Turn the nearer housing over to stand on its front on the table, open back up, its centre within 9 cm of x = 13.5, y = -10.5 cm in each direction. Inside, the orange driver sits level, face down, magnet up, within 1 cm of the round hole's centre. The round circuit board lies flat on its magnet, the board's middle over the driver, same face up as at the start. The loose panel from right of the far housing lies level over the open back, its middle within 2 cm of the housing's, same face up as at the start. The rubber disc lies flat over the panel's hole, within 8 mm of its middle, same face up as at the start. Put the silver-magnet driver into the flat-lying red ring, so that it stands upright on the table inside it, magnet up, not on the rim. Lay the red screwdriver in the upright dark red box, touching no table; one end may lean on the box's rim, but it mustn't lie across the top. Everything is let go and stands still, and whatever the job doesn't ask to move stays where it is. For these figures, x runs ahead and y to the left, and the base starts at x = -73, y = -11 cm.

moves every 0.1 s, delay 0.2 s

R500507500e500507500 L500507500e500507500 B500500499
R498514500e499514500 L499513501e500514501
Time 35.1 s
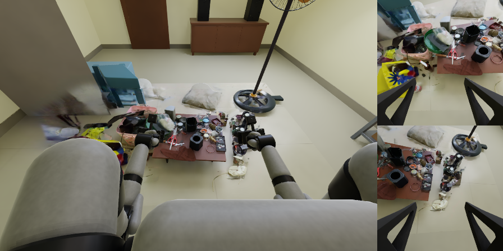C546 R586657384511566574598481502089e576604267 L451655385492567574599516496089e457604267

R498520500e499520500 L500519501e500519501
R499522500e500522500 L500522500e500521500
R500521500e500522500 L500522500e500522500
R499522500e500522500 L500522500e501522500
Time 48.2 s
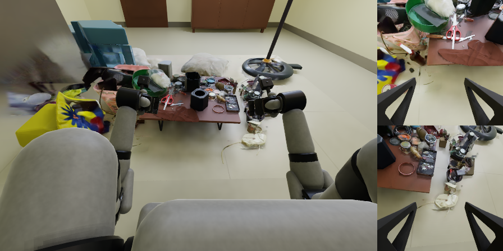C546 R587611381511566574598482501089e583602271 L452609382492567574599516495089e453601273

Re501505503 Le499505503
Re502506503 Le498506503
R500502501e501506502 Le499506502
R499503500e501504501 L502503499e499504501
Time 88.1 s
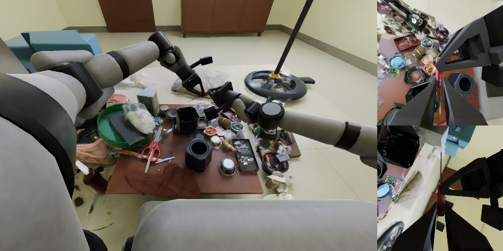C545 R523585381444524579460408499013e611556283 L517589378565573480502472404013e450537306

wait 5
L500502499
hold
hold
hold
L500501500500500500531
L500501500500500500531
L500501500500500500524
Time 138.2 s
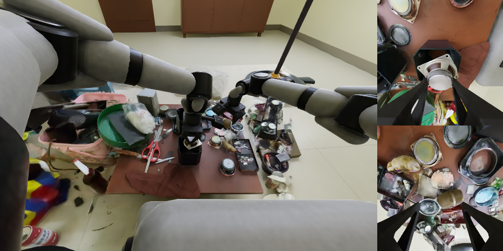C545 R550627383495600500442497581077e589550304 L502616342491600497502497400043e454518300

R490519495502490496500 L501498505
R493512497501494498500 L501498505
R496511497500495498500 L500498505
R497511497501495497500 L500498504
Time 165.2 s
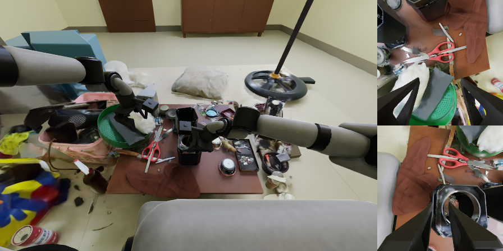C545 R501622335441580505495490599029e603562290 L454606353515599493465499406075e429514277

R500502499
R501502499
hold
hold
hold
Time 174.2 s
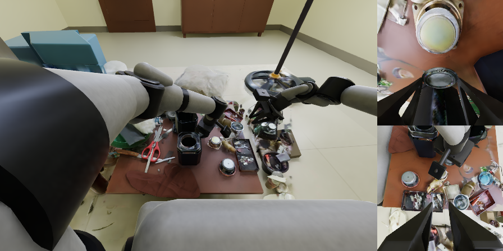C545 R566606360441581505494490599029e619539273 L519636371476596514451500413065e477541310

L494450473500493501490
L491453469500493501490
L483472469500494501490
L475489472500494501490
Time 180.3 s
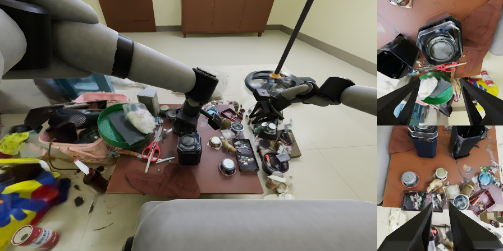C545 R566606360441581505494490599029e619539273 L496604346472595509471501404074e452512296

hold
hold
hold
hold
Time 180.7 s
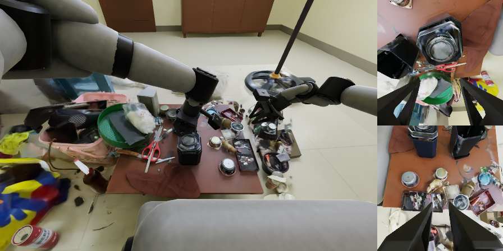C545 R566606360441581505494490599029e619539273 L496604346472596509471501404074e452512296

hold
hold
hold
hold
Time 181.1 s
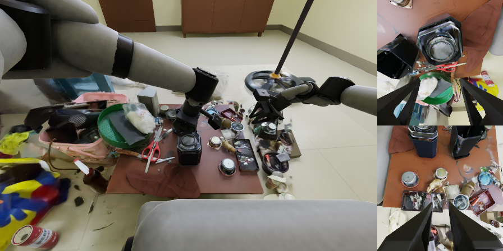C545 R566606360441581505494490599029e619539273 L496604346472596509471501404074e452512296

hold
hold
hold
hold
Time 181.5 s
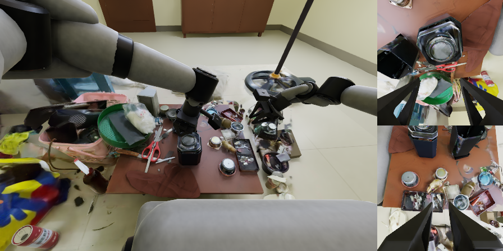C545 R566606360441581505494490599029e619539273 L496604346472596509471501404074e452512296

done
